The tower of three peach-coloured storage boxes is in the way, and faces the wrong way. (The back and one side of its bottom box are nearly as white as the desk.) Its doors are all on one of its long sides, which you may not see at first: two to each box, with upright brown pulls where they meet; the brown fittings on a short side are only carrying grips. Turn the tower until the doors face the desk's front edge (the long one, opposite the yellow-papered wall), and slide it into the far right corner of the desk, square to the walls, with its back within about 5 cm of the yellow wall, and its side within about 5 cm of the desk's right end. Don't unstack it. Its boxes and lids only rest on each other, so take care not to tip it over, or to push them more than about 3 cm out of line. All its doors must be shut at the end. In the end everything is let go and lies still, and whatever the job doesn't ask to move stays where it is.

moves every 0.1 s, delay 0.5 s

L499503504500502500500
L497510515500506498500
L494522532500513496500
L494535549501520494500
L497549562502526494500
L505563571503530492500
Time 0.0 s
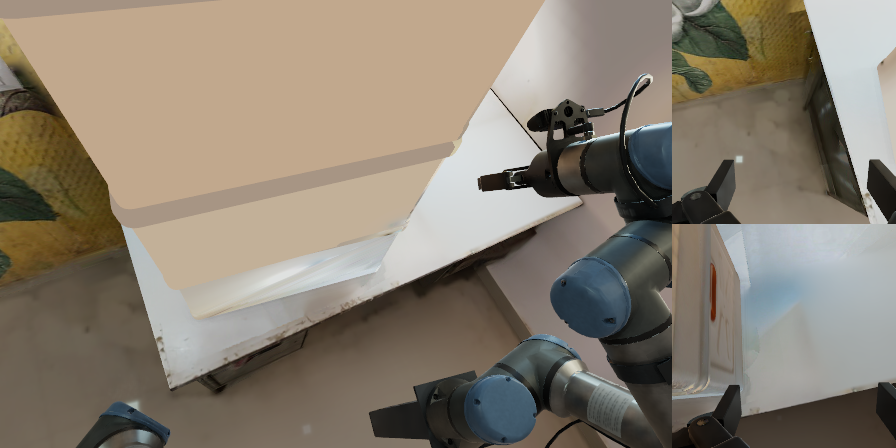C562 R594647353488588546597500525088 L377648303490588547598499522088

L514575576504532491500
L525585576505533490500
L537594571507533490500
L548599563507532489500
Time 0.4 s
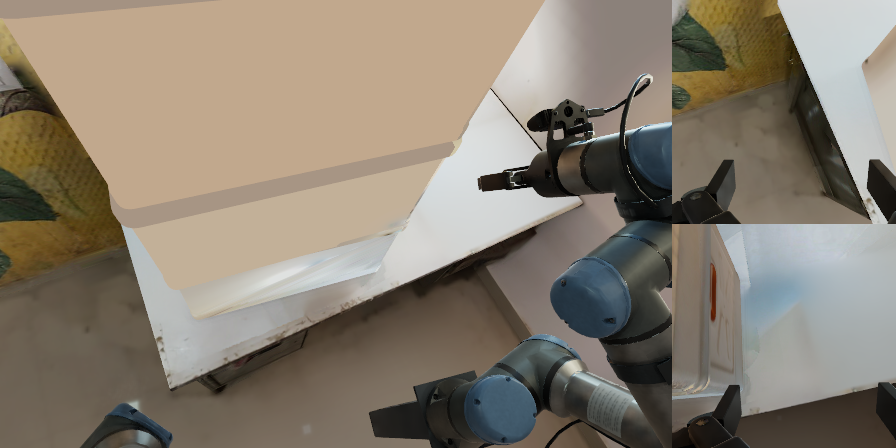C562 R594647353488588546597500525088 L376662321508587549600492496088

L556598552508530489500
L560593540507526490500
L560584528507523491500
L554572518506518492500
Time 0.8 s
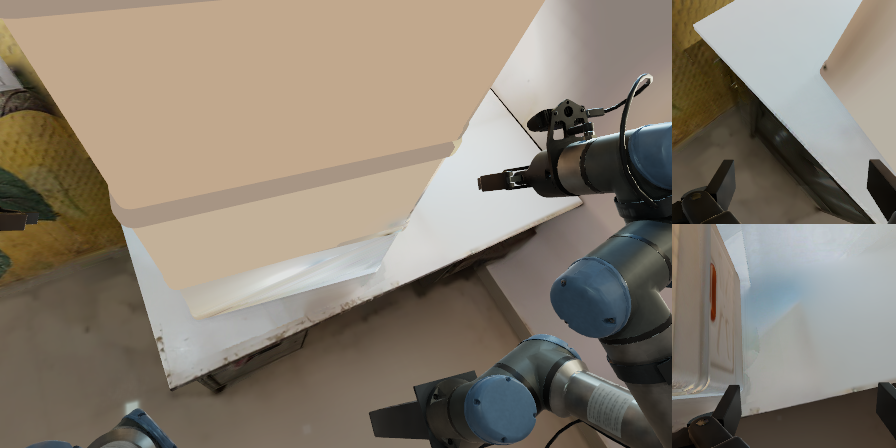C562 R594647353488588546597500525088 L383688345535582546590484460088

L543555510505514493500
L527534504503508496500
L513515501501504498500
L504504500
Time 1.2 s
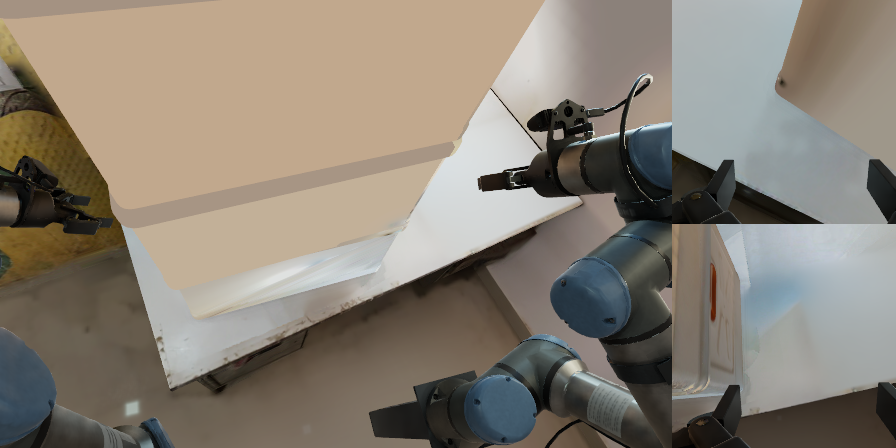C562 R594647353488588546597500525088 L406725361561571536566479428088

hold
hold
hold
R499502502
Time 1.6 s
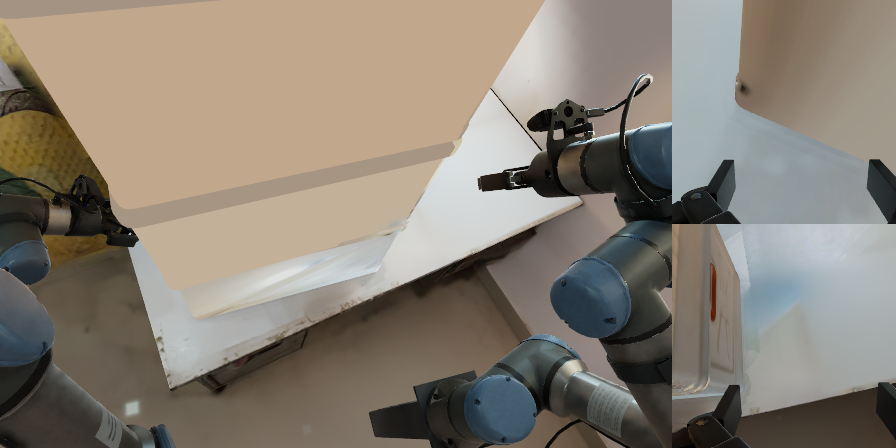C562 R594647353488588546597500525088 L415737363568566532558478421088

R495507507
R490514516500500501500
R485523524500499502500
R482532531499499503500
R480540535499498503500
R480547538499499504500
R481553538500498504500
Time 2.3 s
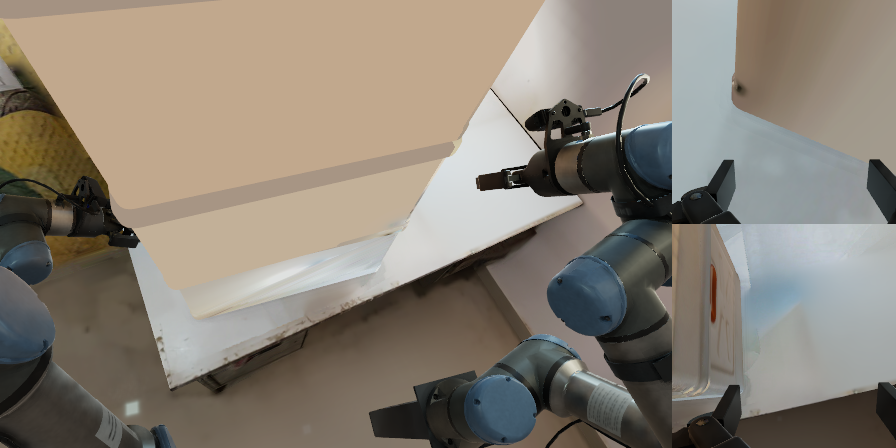C562 R592649355488588546597500525088 L415737363568566531558478421088

R484559537500499504500
R487564535500498504500
R491567531500498505500
R495568525501498505500
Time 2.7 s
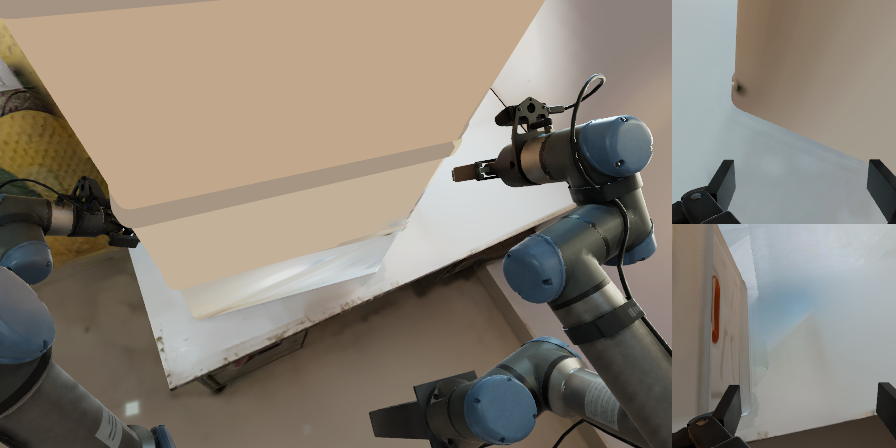C562 R585665369483587546596505527088 L415737363568566531558478421088

R498567518501498505500
R501565512501498504500
R504561507501498504500
R507557502501498504500
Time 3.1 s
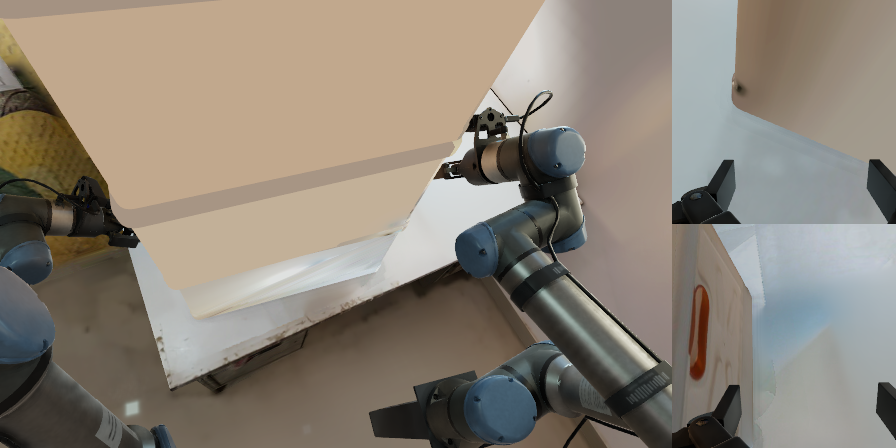C562 R580688382477586545595510529088 L415737363568566531558478421088

R508551498501498504500
R508544495501499503500
R507536493501499503500
R507528492
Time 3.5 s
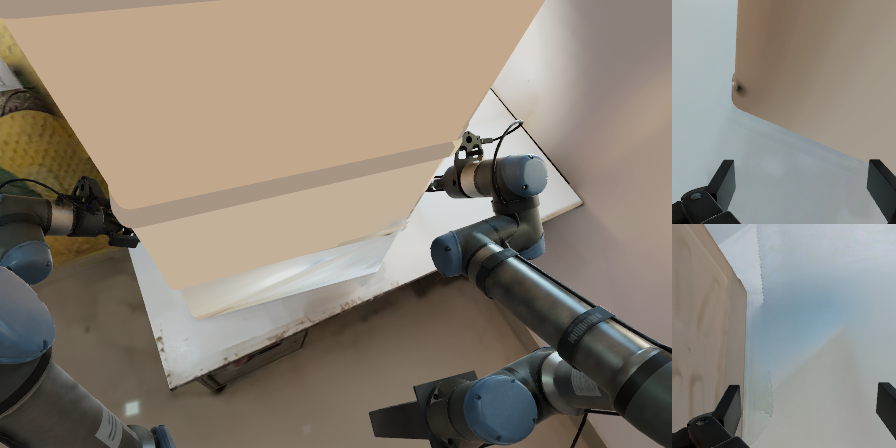C562 R580711386471584546594515532088 L415737363568566531558478421088

R506521493
R503512496500499501500
R501506498
hold
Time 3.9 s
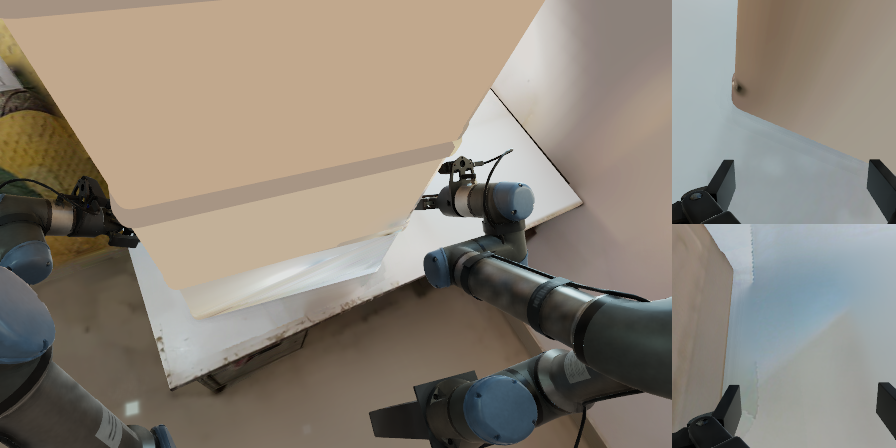C562 R583726384467582547592519533088 L415737363568566531558478421088

hold
hold
hold
R495502499502497501500 L502500504500498500500
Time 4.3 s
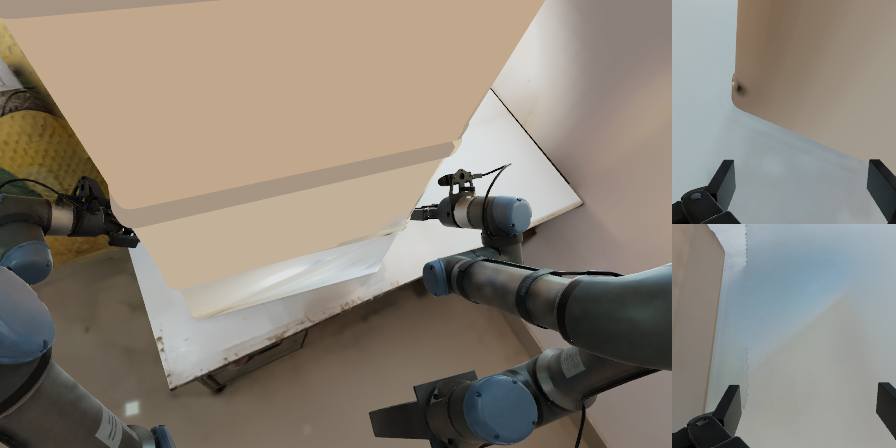C562 R584730383465581547592520534088 L415737363568566531558478421088

R488504498503493502500 L504501507499497499500
R483506497504490503500 L507502510498496499500
R488504498502493502500 L505502506498498499500
R489504498502493502500 L505501507499497499500
R487504497502492502500 L504501508499497499500
R483506497504489503500 L507501510498496498500
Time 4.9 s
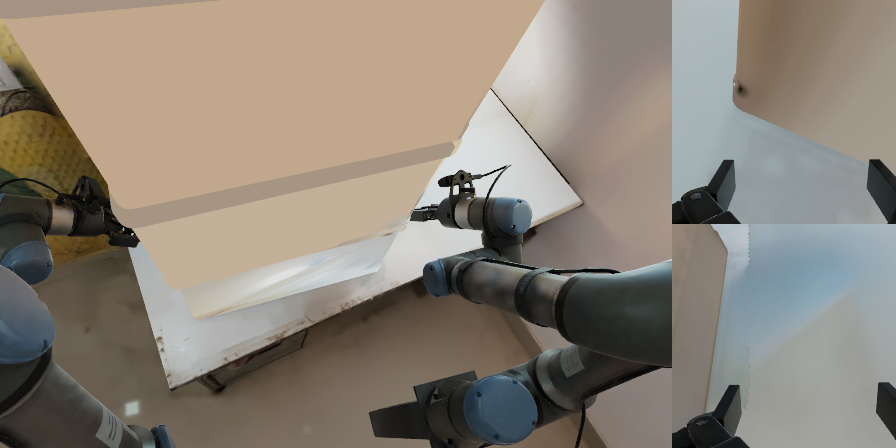C562 R582731382461579547590520540088 L416737365568566533559477423088

R483505496504489503500 L506501510498496498500
R484505496503489503500 L505500510498496498500
R485505495503490503500 L504501510498496499500
R484505496503489504500 L504501510498496499500
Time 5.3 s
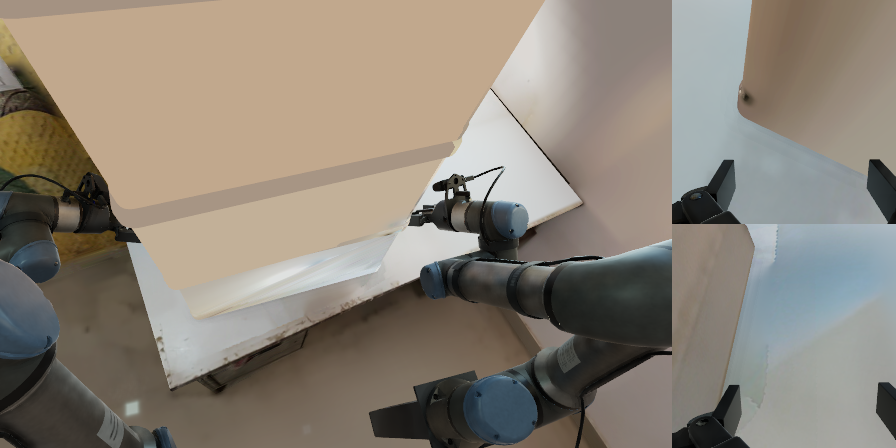C562 R578732381455577545585521548088 L418737367567566534562475425088

R483505495503488505500 L503501510498495498500
R486503496502489504500 L502501508498496498500
R489503496502490504500 L502500507498497498500
R490502496503491503500 L502500507498497499500
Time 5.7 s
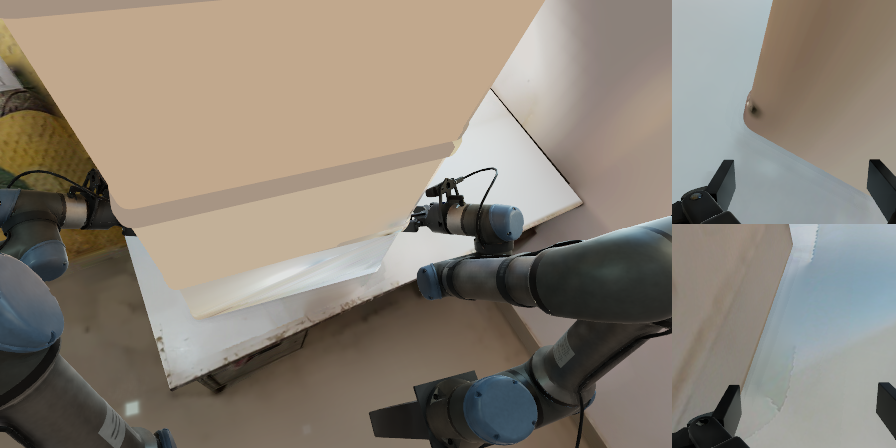C562 R571735380445573541576522561088 L420738371567565535565472429088

R490502496503490504500 L501500507498496499500
R490501496502490504500 L501501507498496499500
R491501496501490504500 L499501506498497499500
R492501494501491504500 L499500507498497499500
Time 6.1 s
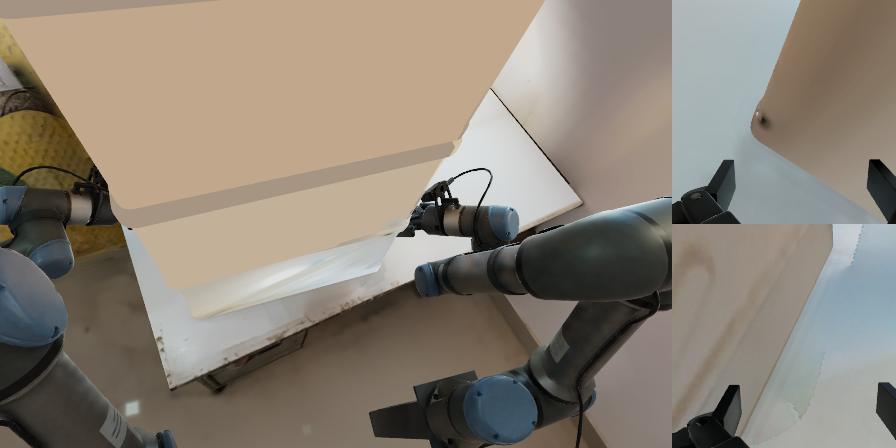C562 R566736378437569535566524572088 L421738374567564537567468433088

R494501493499495502500 L499499507
R496501493498498501500 L500500507499499499500
R497501492496500500500 L500500508
R497500492497500501500 L500500508499501498500
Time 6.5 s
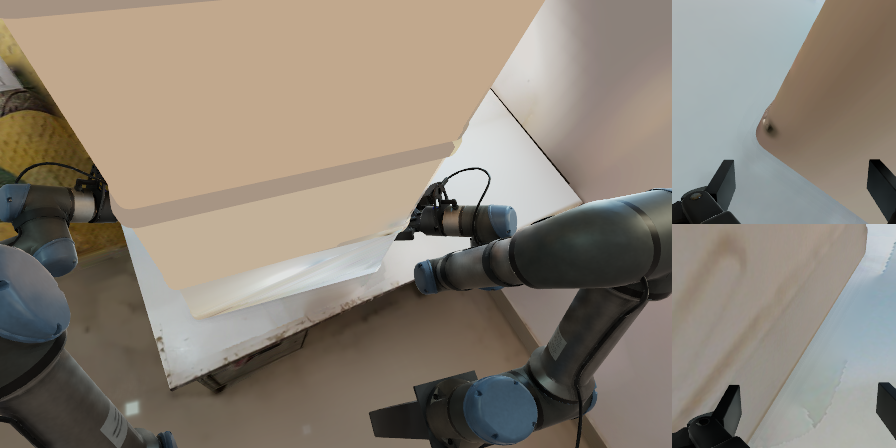C562 R563737376429565528555525580088 L421738377566564538570466437088

R496500490496500501500 L500499508
R495499489496500501500 L501499508
R495498488495500500500 L501499508499501499500
R496498488496500501500 L502499508
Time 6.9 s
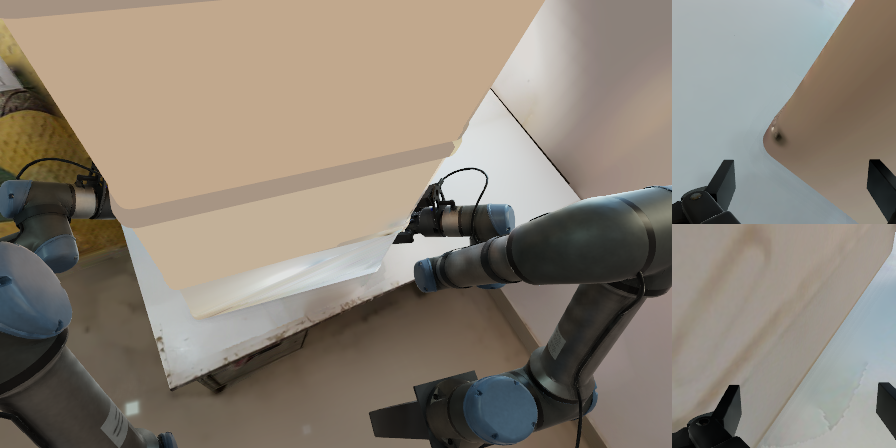C562 R561737374428564525552528581088 L421738379566564538570464438088

R495498486495500501500 L502498510498501498500
R494498484494500501500 L502497512499501497500
R495498488495500500500 L502498509
R495498488496500501500 L503498508499501498500
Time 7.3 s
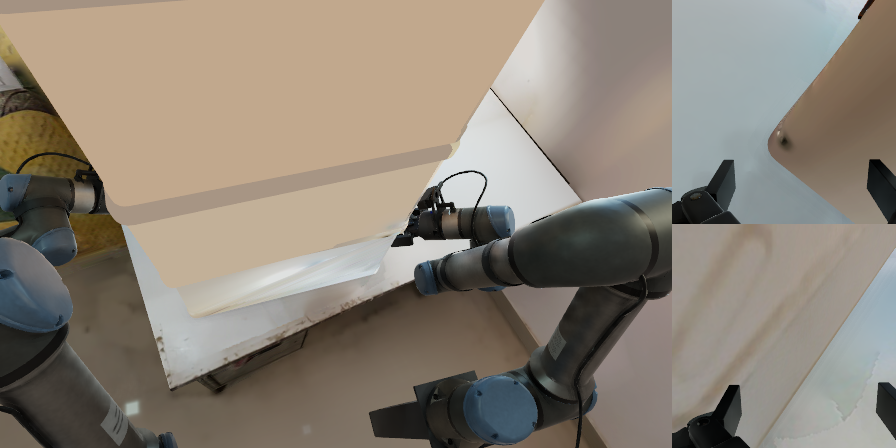C562 R561737370428565522553532579088 L420738382568564537569463438088

R495498487495501501500 L503498509
R494498483494501501500 L503497513498501498500
R495497488496500500500 L502498508
R495498489496500500500 L503498508499502498500
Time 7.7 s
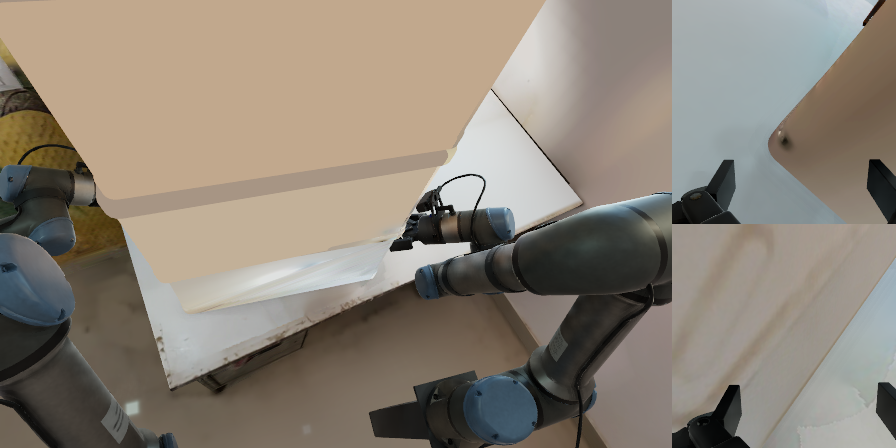C562 R560737366427566518553537576088 L420737386569563536568460438088

R494498487495500501500 L503498509
R493498484493501501500 L504498513499502498500
R495497488495500501500 L504498509
R494497488495501500500 L504498509498501498500
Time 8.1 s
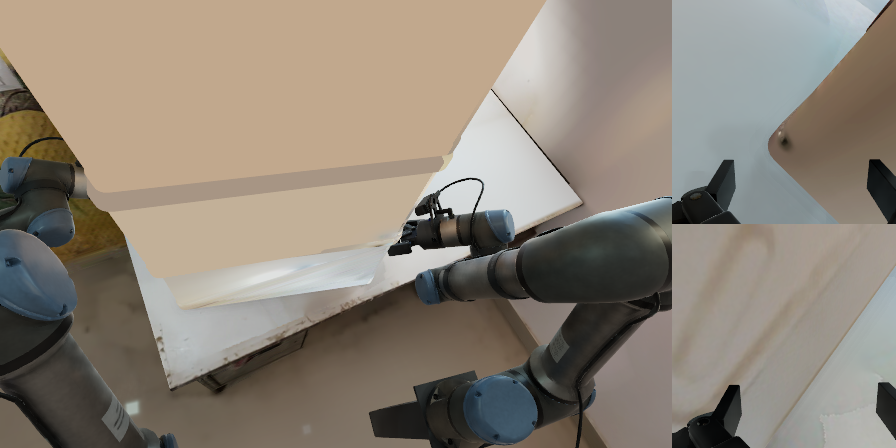C562 R558737361427567515554542573088 L420736389571562534566458438088

R494497487495501501500 L504498510
R492498483494501501500 L504497513498501498500
R494498489496500501500 L504498509
R493498488495500500500 L504498509498501498500
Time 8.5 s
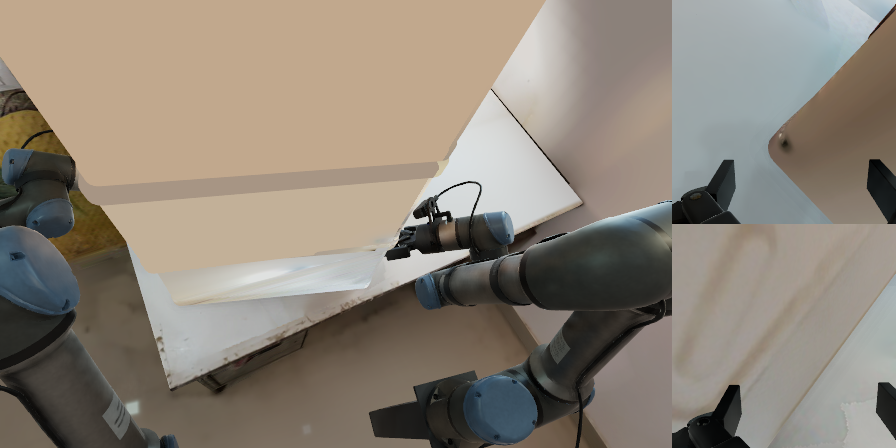C562 R557737356427568511554547570088 L421736393572561532565456438088

R493497488494501500500 L505499509499501498500
R492497484493501500500 L506498512498502498500
R489497483493501500500 L507497514498502498500
R486497479491502500500 L508497517498502497500
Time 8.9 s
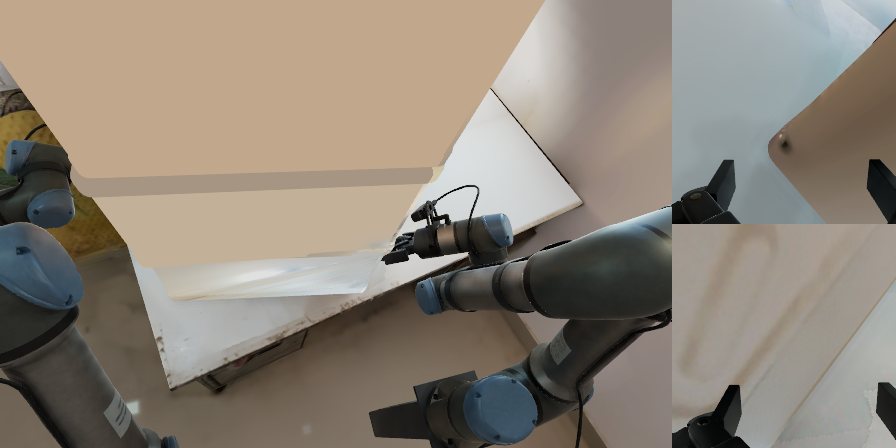C562 R555737352427568508555551566088 L421735397574561530563454438088

R491498489495501501500 L507499508
R489498485493501501500 L508499512498501497500
R487498484493502501500 L505498509
R493497490496501500500 L509497514
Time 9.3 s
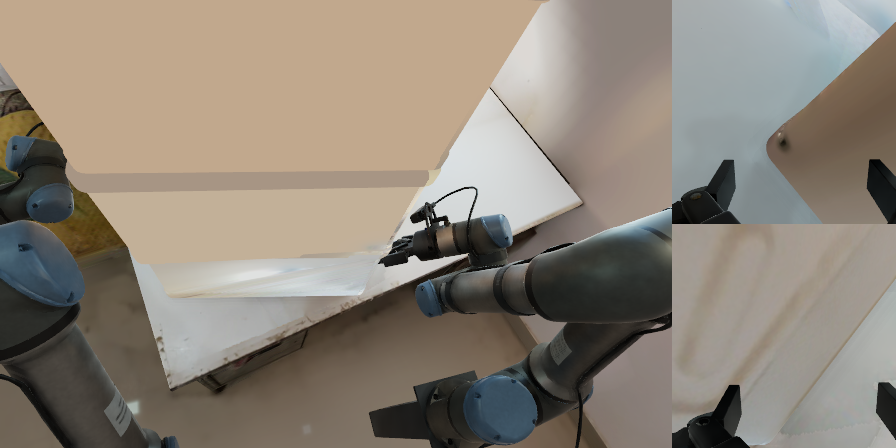C562 R553736347428569504556555562088 L422734401575560528562452438088

R492497489495501500500 L508498508498502498500
R490497485493501500500 L509498511498502498500
R493497490495501501500 L507498507498502498500
R486497484492502500500 L510496514498502498500
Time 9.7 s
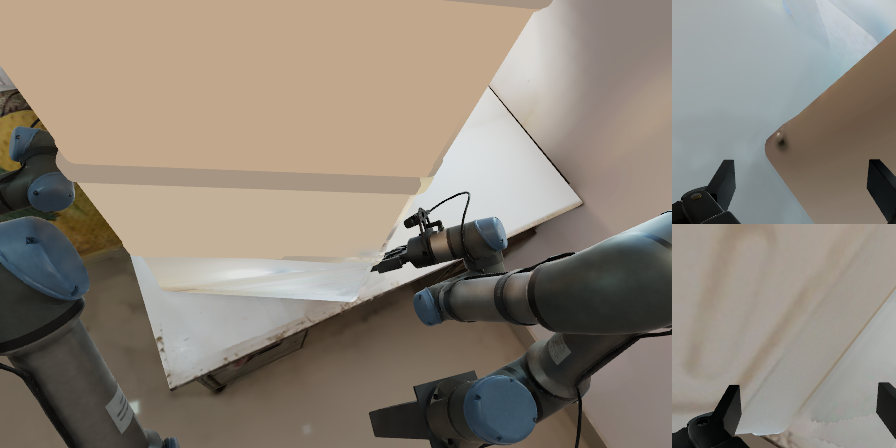C562 R551736343427569500557560557088 L423734404577559527560449438088

R489497487493502500500 L511498510497502498500
R483496481491502500500 L513495519497503497500
R492497490496501501500 L511499507497502498500
R492498490495501500500 L514494518497502497500
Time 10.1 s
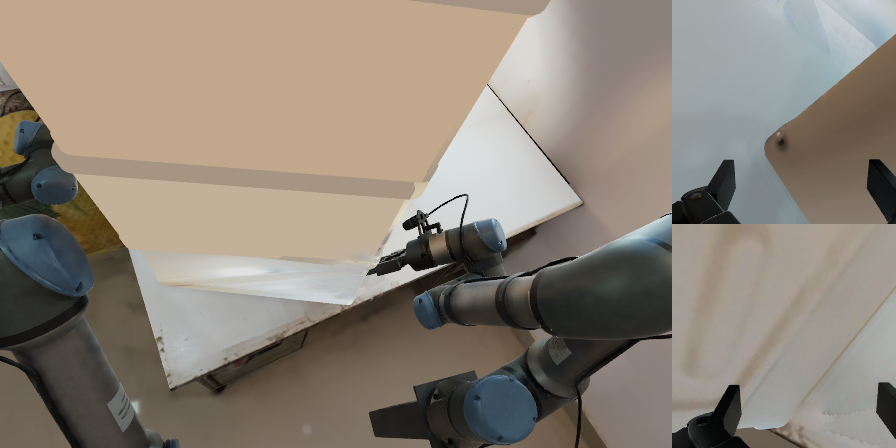C562 R549736339428569497558563553088 L424733407577558525559448438088

R492497490495501500500 L510499507498501498500
R489497486493501500500 L513497513497502497500
R492496490495501500500 L509499507
R492496491495501500500 L508499507
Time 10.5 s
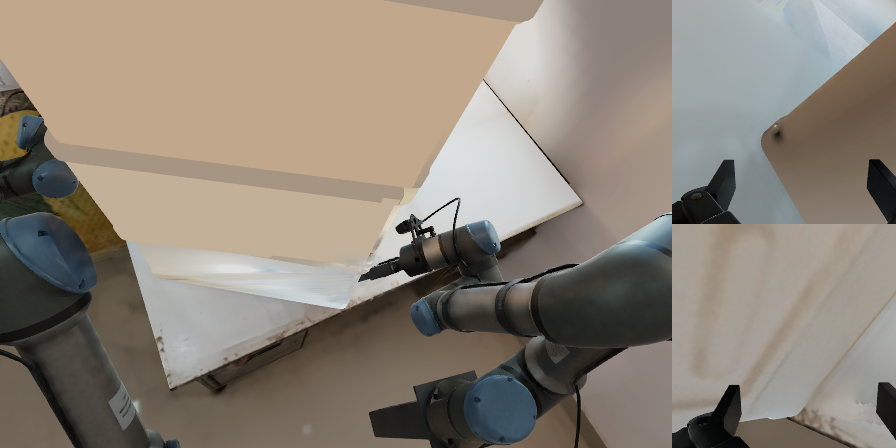C562 R545736335428569494559567546088 L426733411579557522557445438088

R486495486492502500500 L508498508499501499500
R488496487493502500500 L509498511498502498500
R485496486492502500500 L507499508
R487496489493502500500 L510498509498502498500
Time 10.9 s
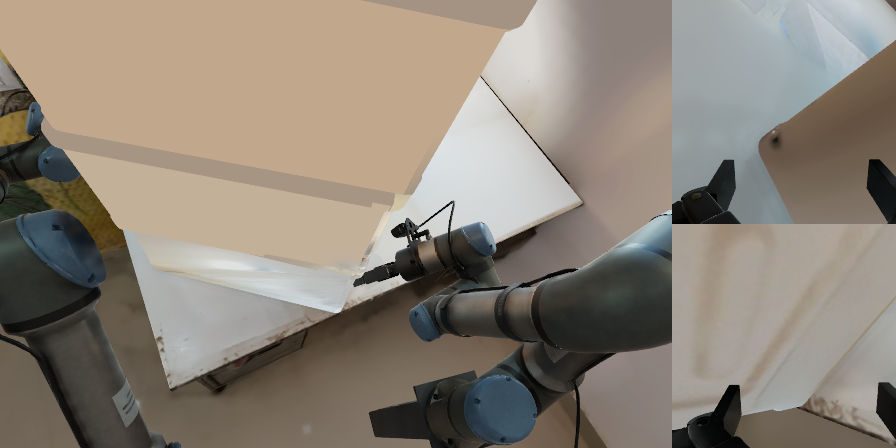C562 R543735331428569490560569540088 L428732414581556520555443439088

R477495481489503500500 L512496514497502498500
R488496488493502500500 L511498510497502498500
R489496490494502500500 L508499507
R484495487492502500500 L507499507
